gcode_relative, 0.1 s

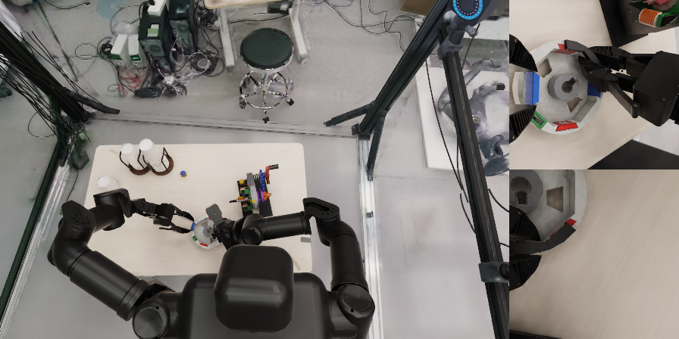R 320 146 18, 42 26 -87, 52 -86 0, 14. L 304 269 59, -17 -68 -71, -97 24 0, 34. Camera 48 -5 1288, 38 0 -93, 0 -100 -1

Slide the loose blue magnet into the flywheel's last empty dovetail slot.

T1 G91 G1 X0.0 Y0.0 Z0.0 A0.0 B0.0 C0.0 S0.0
T2 G91 G1 X-0.6 Y0.0 Z-1.8 A0.0 B0.2 C0.0 S0.0
